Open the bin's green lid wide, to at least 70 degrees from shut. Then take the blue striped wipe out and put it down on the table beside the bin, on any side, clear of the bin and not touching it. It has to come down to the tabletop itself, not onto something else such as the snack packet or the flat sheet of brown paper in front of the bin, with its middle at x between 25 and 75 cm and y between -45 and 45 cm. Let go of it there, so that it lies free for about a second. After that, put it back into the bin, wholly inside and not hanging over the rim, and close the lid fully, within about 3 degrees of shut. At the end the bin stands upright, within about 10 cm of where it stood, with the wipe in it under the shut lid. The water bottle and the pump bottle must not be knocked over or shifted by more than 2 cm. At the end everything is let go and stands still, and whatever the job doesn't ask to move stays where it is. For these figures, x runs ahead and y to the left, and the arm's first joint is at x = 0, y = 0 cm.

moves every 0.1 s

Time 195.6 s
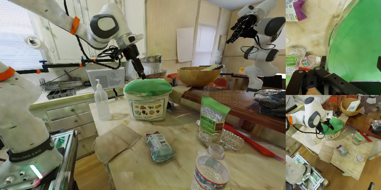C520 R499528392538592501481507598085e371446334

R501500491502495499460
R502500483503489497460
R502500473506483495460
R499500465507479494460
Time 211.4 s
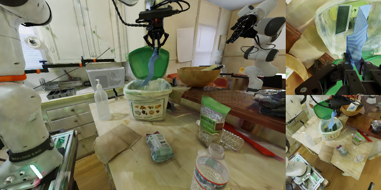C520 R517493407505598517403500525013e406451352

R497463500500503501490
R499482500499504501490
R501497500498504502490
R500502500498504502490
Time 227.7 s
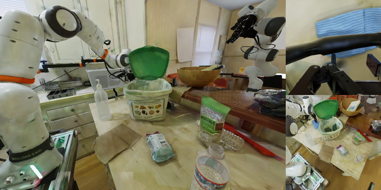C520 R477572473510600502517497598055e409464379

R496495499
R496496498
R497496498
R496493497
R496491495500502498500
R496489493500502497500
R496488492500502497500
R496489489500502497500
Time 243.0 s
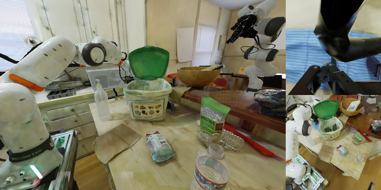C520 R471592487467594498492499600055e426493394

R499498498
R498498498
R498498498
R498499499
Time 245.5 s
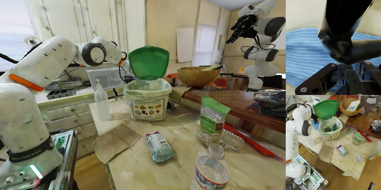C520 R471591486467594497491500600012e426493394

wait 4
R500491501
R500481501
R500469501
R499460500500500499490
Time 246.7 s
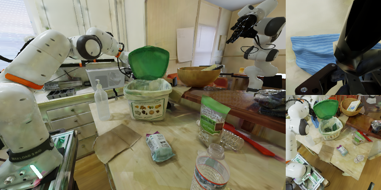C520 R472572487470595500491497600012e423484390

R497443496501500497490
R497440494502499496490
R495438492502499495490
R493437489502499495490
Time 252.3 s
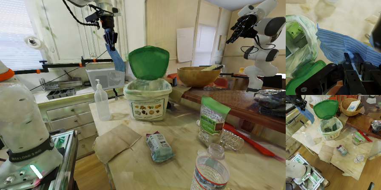C520 R452487431504600509428497569012e378445332

R517504468502490499490
R520505468502488499490
R526505464502487499490
R523504470502490499490
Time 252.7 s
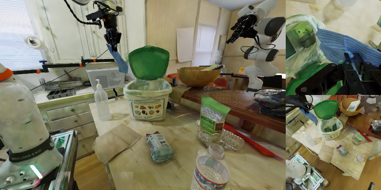C520 R458489421502600509421496561012e377446328

R529505473501489498490
R533505477500488498490
R540506477500486498490
R536505483500489498490
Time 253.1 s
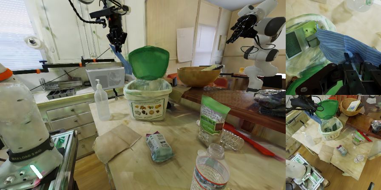C520 R465491413501600509414496551012e378446328

R541506488500489498490
R547505493500489497490
R554504496499488497490
R548501498499490497490
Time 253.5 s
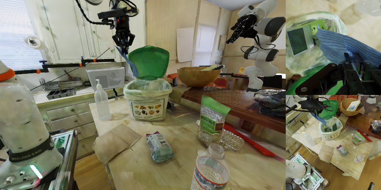C520 R475494409500600508409496541012e382446330

R550502499499490497490
R552503499499488497490
R556504498499487496490
R547502500500490497490
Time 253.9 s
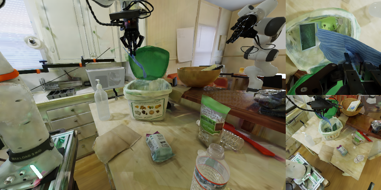C520 R487496407500600507405498530012e389446336

R539514502500493497490
R531524504500495497490
R526528504501496498490
R519536503501498498490
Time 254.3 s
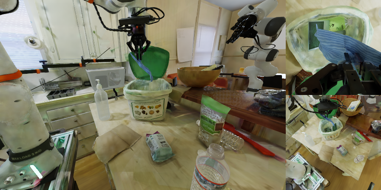C520 R494503407500600505403499524012e393446340

R513541502
R508546502502500498490
R505536501503500498490
R504536501503500498490
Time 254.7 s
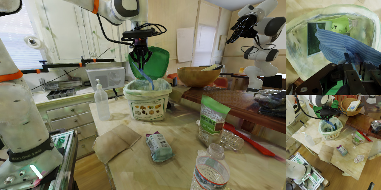C520 R496516407500600504403499524012e394447341

R504538501503500498490
R504542502503500498490
R503532502503500498490
R503534503503500498490
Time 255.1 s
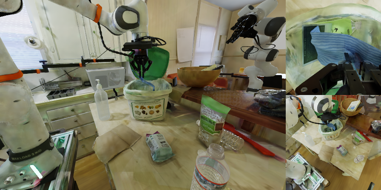C520 R496528407500600504403499524012e395447341

R504536504503500498490
R504536504503500498490
R505541504503500498490
R505544505503500498490
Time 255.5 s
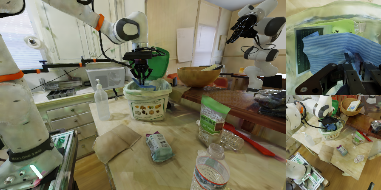C520 R496540407500600504403499524012e396447342

R505534505503500498490
R505531504503500498490
R505528504503500498490
R505518504503500498524
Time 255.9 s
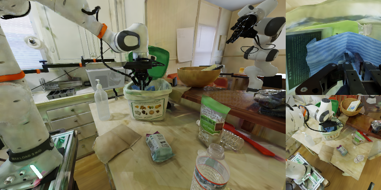C520 R496550407500600504403499524012e398448344

R505510504503500498524
R505502504503500498524
R505498504503500498516
R505497504503500498507
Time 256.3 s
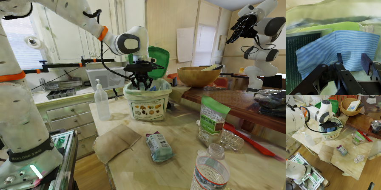C520 R496552407500600504403499523036e399448345

R505497504503500498500
R504498503
R502499501
hold
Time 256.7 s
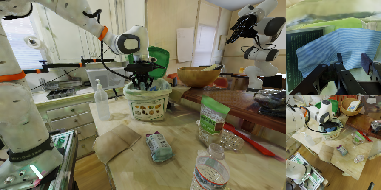C520 R497552408502600507403500523036e399448345

hold
hold
hold
R499487500
R499475500
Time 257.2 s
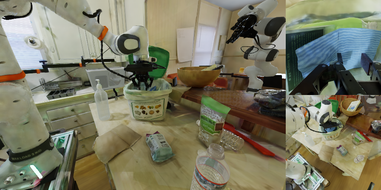C520 R497551408502600507403501523036e398448344

R500452499500499500500
R500433498499498501500
R505419496498497501500
R509414494498496501500
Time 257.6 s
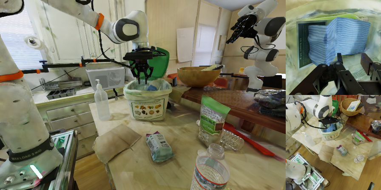C520 R497534409502600509402500521036e395447341

R514415492497496501500
R517418491496497501500
R519421492496497501500
R521422493496497501500
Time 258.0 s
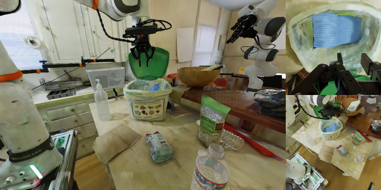C520 R500508406502599510402500518036e394447340

R521430495496497501500
R522438497496498501500
R518462500496499502500
R514481502496499502500
